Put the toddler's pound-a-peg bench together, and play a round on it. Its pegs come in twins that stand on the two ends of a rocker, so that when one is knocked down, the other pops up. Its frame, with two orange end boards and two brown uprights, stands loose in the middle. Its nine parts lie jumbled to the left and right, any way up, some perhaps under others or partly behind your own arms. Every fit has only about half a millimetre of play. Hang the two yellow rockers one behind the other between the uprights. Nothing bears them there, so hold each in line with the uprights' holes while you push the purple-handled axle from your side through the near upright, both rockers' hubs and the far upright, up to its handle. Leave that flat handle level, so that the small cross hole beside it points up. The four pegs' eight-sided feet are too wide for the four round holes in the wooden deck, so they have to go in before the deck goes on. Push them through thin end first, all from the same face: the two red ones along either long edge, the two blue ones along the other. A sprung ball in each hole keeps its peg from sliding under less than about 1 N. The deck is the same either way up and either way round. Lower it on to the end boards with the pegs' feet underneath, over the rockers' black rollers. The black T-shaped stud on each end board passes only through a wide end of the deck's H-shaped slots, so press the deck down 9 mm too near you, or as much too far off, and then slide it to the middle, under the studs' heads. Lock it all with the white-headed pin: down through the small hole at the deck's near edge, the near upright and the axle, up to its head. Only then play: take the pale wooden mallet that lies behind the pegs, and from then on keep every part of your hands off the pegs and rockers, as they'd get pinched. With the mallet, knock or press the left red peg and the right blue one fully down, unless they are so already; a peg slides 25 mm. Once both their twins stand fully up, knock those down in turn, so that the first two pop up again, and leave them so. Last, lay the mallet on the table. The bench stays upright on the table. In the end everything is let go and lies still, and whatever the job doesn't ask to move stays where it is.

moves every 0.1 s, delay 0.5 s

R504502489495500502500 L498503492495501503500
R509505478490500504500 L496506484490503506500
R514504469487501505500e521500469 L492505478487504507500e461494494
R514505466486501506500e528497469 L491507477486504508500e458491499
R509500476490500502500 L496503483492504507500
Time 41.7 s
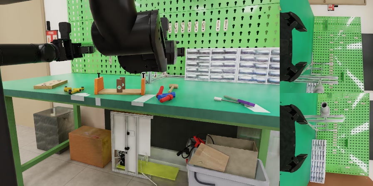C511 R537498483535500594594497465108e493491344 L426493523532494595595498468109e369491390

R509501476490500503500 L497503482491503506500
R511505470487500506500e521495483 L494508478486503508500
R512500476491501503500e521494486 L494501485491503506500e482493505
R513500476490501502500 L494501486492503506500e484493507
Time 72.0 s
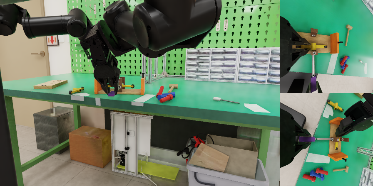C511 R474536428509584553600494493022e512487332 L471536468547588498492502400014e374468436

R501499507 L499500503
R501500505 L499500503
R501499507e493502502 L499500503
R502498509e493503504
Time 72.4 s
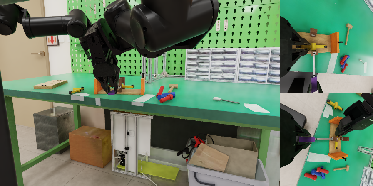C511 R474535427510586551599494492022e511488333 L471536467547588496491501400014e374468437

R501497508
R502497506
R502497505 L500500498
R503497505 L500500498
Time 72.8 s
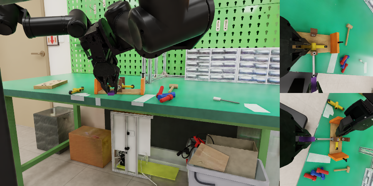C511 R474535428509586549600493493022e510488335 L471536468547588497491502400014e374468437

R503497505 L501500498
R503497505 L501500498
R503497505 L501500498
R503497505 L501500498
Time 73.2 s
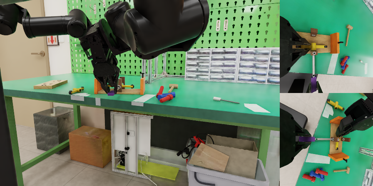C511 R473535429509587549600494493022e508489335 L470536469547588498491502400014e374468437

R503497505 L501500497
R503496505 L501500497
R503496505 L501500497
R503497505 L501500497
R502497505 L501500497
R502496505 L501500497
R501497501 L500500499
R500498497500502500490 L499500501499501499490
R500498497
R498500499 L499500502
R498500499499500500490 L499500502
R499501502 L499500502
R500501506 L499500502
R501500505
R501499506
R501498509
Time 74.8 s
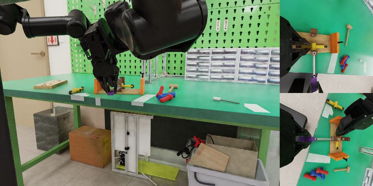C511 R473535428510587549599493491022e508489335 L470536468548588496490501400014e373468437

R501498508
R501497506 L501500498
R501496505 L501500497
R501496504 L501500497
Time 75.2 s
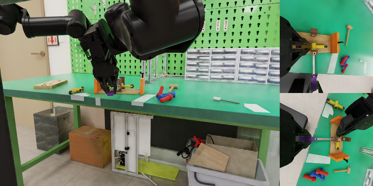C511 R473536429510587548599493492022e507489337 L470536469548588497491501400014e373468437

R501497504 L501500497
R501497504 L501500497
R501496504 L501500497
R501496504 L501500497
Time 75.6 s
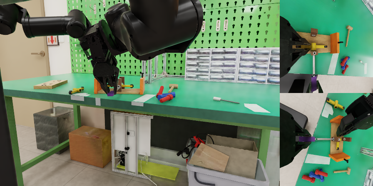C511 R473536430510588547599493492022e506489338 L470536470548588497491502400014e373467437

R501497504 L501500497
R501497504 L501500497
R501496504 L501500497
R501496504 L501500497
R501497504 L501500497
R501497504 L501500497
R500496500499501501490 L501500499
R500495497496501501490 L500500501
R500497497497500500490
R500499500498500500490 L500500502
L500500502
R501500504 L500499502
R501500506e508497509 L500499502
R501500505e509497509 L500499502
R502499507
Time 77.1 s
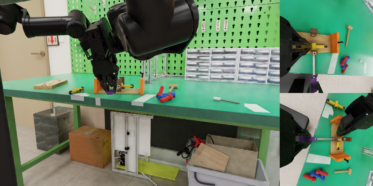C511 R472535429509590544599494492022e506489340 L470536470548588496490501400014e373467437

R502499509
R502498508
R501497505 L500500498
R501497504 L500501497
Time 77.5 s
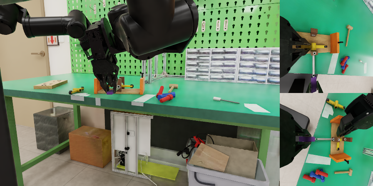C511 R472535430509590543599494492022e506489341 L470536470548588496491501400014e373467437

R502497504 L500501497
R502497504 L501501497
R502497504 L501501497
R502497504 L500501497
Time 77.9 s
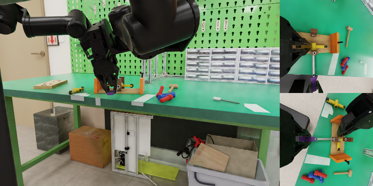C511 R472536431509590542600494492022e507489343 L470536471548588497491502400014e373467437

R502497504 L500501497
R502497504 L500501497
R502497504 L500501497
R502497504 L501501497
R502497504 L500501497
R502497504 L500501497
R502497504 L501501497
R501497500499501500490 L500501499
R500497497498501500490 L500501501499501501490
R500498498 L499500502
R501499499499500500490 L500500503
R501500500498500500490e508497506 L500500503
R501500503e509496509 L500500503
R503500507 L500499503
R502500505 L500499503
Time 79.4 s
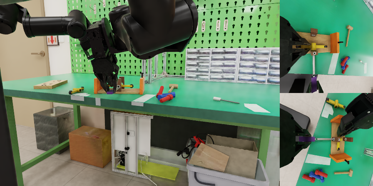C511 R472535431509591541599494492022e507489344 L470536470547588495490500401014e373467438

R502499507 L500499502
R502498509
R502497508e509495508
R502497506e509496506
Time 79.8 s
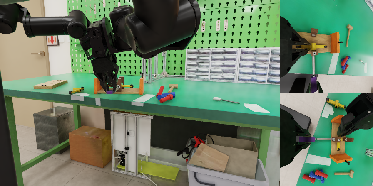C511 R472535431509592539600494493022e508488346 L470536471547588495490500401014e374467438

R503497505 L501500498
R502497505 L501500498
R502497505 L501500498
R503497505 L501500498
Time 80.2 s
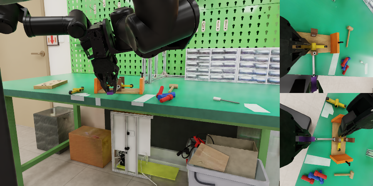C511 R472536432509592538600494492022e509488347 L469536472547588497490501400014e374466438

R502497505 L501500498
R502497505 L501500498
R503497505 L501500497
R502497504 L501500497
R502497504 L501500497
R502497505 L501500497
R502497505 L501500497
R503497504 L501500497
R502497502 L500500500
R501497499 L500500502
R500497497501502500490
R500498494
R499500495
R500501498e505498500
Re505498502
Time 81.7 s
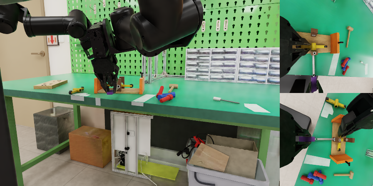C511 R472535432509592539600494493022e510487347 L469536472547588496490501400014e374466438

hold
hold
hold
R500500502 L500500501501501499490
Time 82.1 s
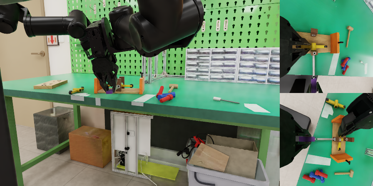C511 R472535431509592539599494491022e510487346 L469536472547588496490501401014e374466438

R500500504
R501500506 L498500501
R500500507 L498500501
R500500507
R500499508e507495509
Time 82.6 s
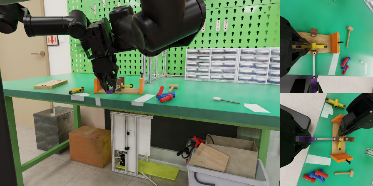C511 R472535431509592539599494491022e511487347 L470536472548588496489501401014e374466438

R501498507e507496507
R502497505 L501501498
R502497504 L501501497
R502497504 L501501497
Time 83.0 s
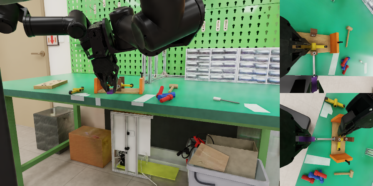C511 R472535433509592538599494491022e512486348 L469536473548588496489502401014e373466438

R502497504 L501501497
R502497504 L501501497
R502497504 L501501497
R502497504 L501501497
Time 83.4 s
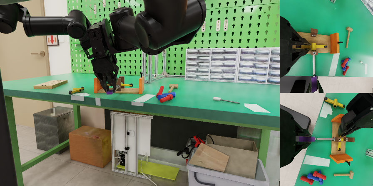C511 R472535433509592538599494492021e513486350 L469536473548588497490502401014e373466438

R502497504 L501500497
R502497504 L501500497
R502497504 L501501497
R502497504 L501501497
R502497504 L501501497
R500498501500501500490 L500501500
R499498497 L499501501499501501490
R498499498 L499501502
R499500499499501500490 L500500502
R499501500 L500499502
R499500503e507495508 L500499502
R501500506e509494510 L500499503
R504500506 L500499503
R503500507 L500499502
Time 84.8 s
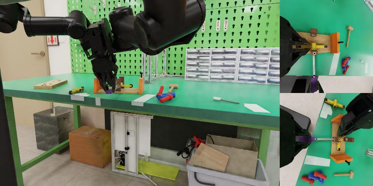C511 R471535433509592537599494491021e513486350 L469536473547588495488501401014e373466439

R503499509
R503498509
R503497507e506496507
R502496506e506496505 L501500498
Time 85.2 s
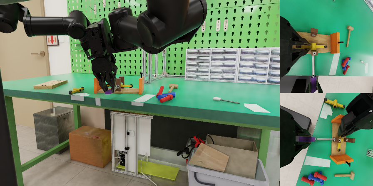C511 R470535433509593537599494491021e514485352 L469536473547588495489501401014e374466439

R503496505 L501500498
R503496505 L501500498
R503497505 L501500497
R502497505 L501500498
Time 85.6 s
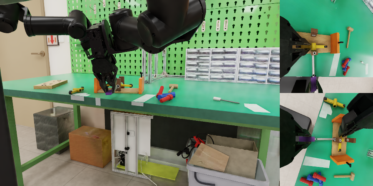C511 R470536434509593536599494491021e514484353 L469536474547588496489502401014e374465439

R503496505 L501500498
R503496505 L501500498
R503497505 L501500498
R503497505 L501500498
R503497505 L501500498
R503497505 L501500498
R503496505 L501500498
R502497502 L500500500
R501497499 L500500502500501500490
R501498497501502500490
R500499495
R501501496
R501501498e505497501
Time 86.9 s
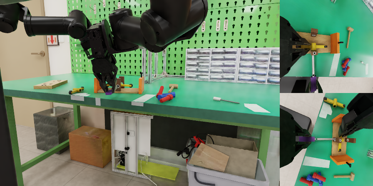C511 R470536434509593536599494491021e515484353 L469536474547588496489501401014e374465439

Re505497502
hold
hold
hold
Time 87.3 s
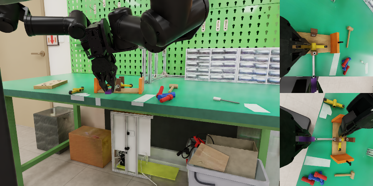C511 R470535433509593537599494490021e516484352 L469536474547588495488501401014e374465439

R500499503
R501499505
R501500506501500500490
R500501506
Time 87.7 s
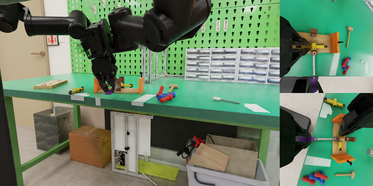C511 R471535433510593537599494489021e517483352 L469536474547588495488501401014e374465439

R501501506
R501500507e506495508
R501500505e506495506
R502500502
hold
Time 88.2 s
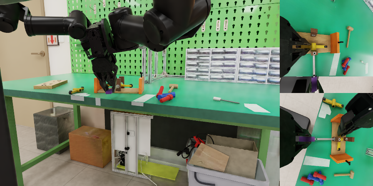C511 R471535435509592538599495489021e517483353 L469536474547588495488501401014e374465439

hold
R501500503
R501500507
R502500509
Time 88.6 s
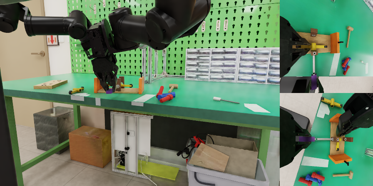C511 R471535437509592538599494489021e518482355 L469536474547588495488501401014e374465439

R502500510
R502500511 L500500500
R502500511e504494510 L500500499
R502500510e505494509
R502500507
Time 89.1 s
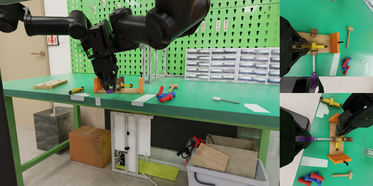C511 R471535438509592538599495489021e518481357 L469536474547588495488501401014e374465439

R501500506
R501500507
R501500508
R501500507
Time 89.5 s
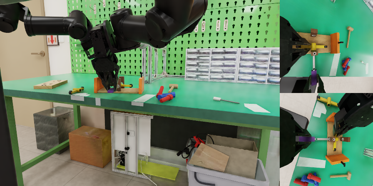C511 R472535442509592538599494489022e518480360 L469536474547588496488502401014e374465439

R501500504e504496504
Re505496502
hold
hold
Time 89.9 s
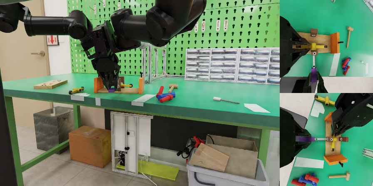C511 R472535445509592538599495489022e518479362 L469536474547588496488501401014e374465439

hold
hold
L500500499500500499514
L500500499500500499507
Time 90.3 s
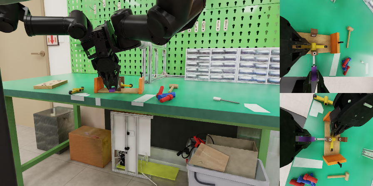C511 R472535446509592538599494489022e518478364 L469536474547588496488502401014e374465439

L500500500500500500505
L499500502
hold
hold
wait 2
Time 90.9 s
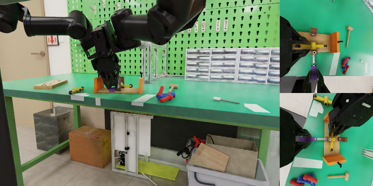C511 R472535446509592538599494489022e519478364 L469536473547588495488501401021e373465439

L495483501
L491465501
L488451502502504500512
L484448500504509502512
L482462498507513504509
L484476497509516504500
L483485494508518505500
L482486495508518506500
